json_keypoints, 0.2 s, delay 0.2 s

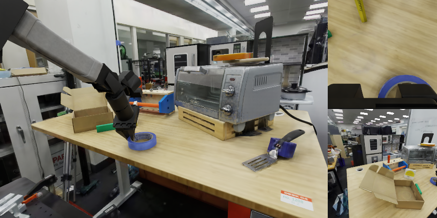R 413 -20 19, 53 20 -82, 36 -93 1, 13. Camera -23 -444 289, 82 51 -27, 51 -86 -6
{"arm": {"points": [349.2, -43.8, 117.4, 407.1, -4.9, 18.4, 418.7, -35.3, 18.6]}}

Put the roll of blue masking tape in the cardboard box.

{"arm": {"points": [356.5, -10.2, 176.5, 415.0, 29.8, 79.2, 424.1, 12.0, 79.4]}}
